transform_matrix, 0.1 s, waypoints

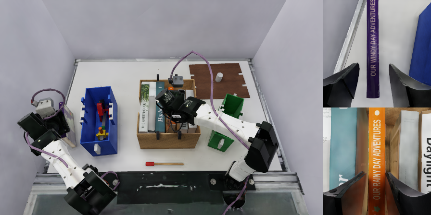R 303 -37 190, 78 3 -62, 0 -100 -5, 27. L 220 458 163, 77 24 -58, 30 -95 0, 49. Camera -162 15 944, 51 -1 -86, -1 -100 0
right matrix: 0.624 0.004 0.782 0.303 -0.035 -0.999 0.033 -0.037 0.781 -0.048 -0.623 0.190; gripper: 0.027
left matrix: 0.557 0.298 0.775 0.220 0.177 -0.954 0.240 0.458 0.811 0.004 -0.585 0.163; gripper: 0.049

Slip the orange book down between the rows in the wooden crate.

right matrix: 0.617 -0.005 0.787 0.306 -0.084 -0.995 0.060 -0.033 0.783 -0.103 -0.614 0.182; gripper: 0.000
left matrix: 0.556 0.298 0.776 0.220 0.175 -0.955 0.241 0.458 0.813 0.002 -0.583 0.163
